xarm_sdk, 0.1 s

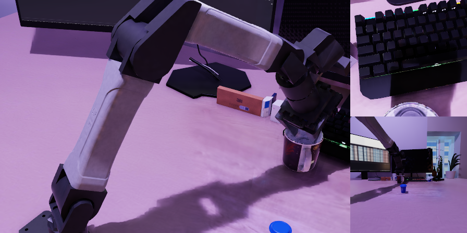R 446 -234 69, 61 -14 -78, -24 -97 0, 43. Camera -336 -441 611, 70 47 -54, 56 -83 0
arm.set_servo_cartesian([445.5, -234.3, 68.7, -179.7, -38.7, -13.8])
arm.set_gripper_position(498)

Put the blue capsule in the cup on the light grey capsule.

arm.set_servo_cartesian([444.3, -234.3, 73.6, -179.4, -38.6, -14.0])
arm.set_gripper_position(506)
